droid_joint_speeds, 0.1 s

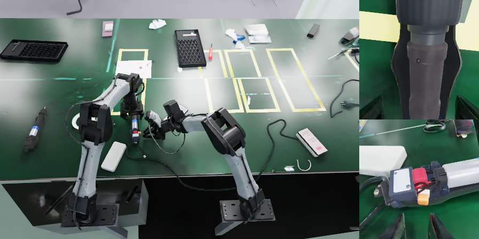R joints 37 131 80 8 -51 -22, 344 110 39, -10 90 -43, 98 0 -22, 23. L joints -16 142 126 -78 1 -24, 442 176 28, -8 0 -100, 13 -99 -1, 63. Camera -170 -12 903, 57 -4 -82, -4 -100 2

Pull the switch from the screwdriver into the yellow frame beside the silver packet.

[0.00, 0.01, 0.00, 0.00, -0.01, 0.00, 0.77, 0.00, -0.01, -0.08, 0.08, 0.00, 0.00, 0.36]
